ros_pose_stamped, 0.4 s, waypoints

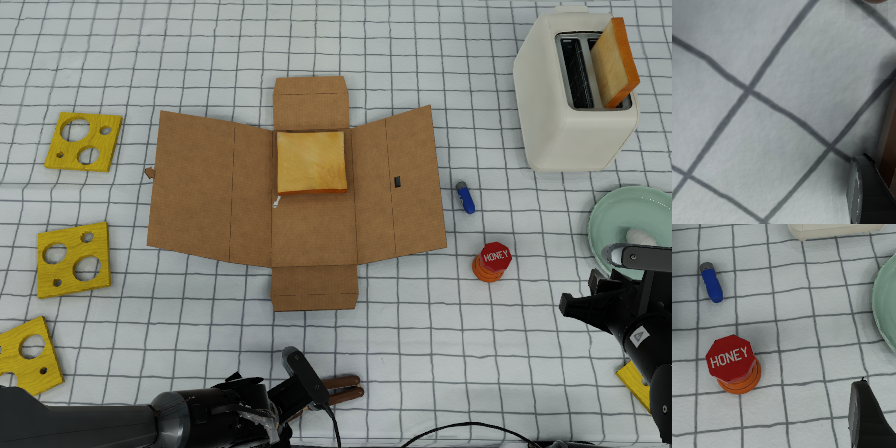R 213 -315 191, 70 -6 -71, -9 -100 -1, 16. L 52 104 13, -1 1 -100, -81 -58 0, 16. Camera -2 7 857, 39 1 -92, 1 -100 0
right_pose: {position: {x: 0.2125, y: -0.3147, z: 0.1911}, orientation: {x: 0.923, y: -0.043, z: 0.381, w: 0.013}}
right_gripper: {position: 0.0163}
left_pose: {position: {x: 0.0523, y: 0.1042, z: 0.0126}, orientation: {x: -0.890, y: 0.456, z: 0.004, w: 0.001}}
left_gripper: {position: 0.0162}

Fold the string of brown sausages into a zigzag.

right_pose: {position: {x: 0.2154, y: -0.3164, z: 0.1920}, orientation: {x: 0.922, y: -0.043, z: 0.384, w: 0.019}}
right_gripper: {position: 0.0160}
left_pose: {position: {x: 0.0339, y: 0.0835, z: 0.0135}, orientation: {x: -0.966, y: 0.257, z: 0.004, w: 0.000}}
left_gripper: {position: 0.0156}
